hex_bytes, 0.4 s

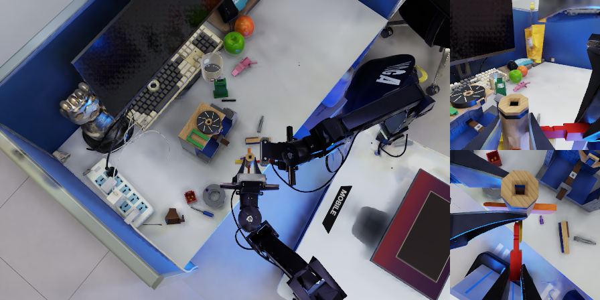R 146 1130 284, -49 87 1, 1 -1 100, 10. L 72 1123 282, 3 -1 100, 100 2 -3, 26. Camera 1332, 0 96 27, 100 0 0

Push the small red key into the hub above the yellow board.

80480C8167F97FC808FFF800800800800800800DCD
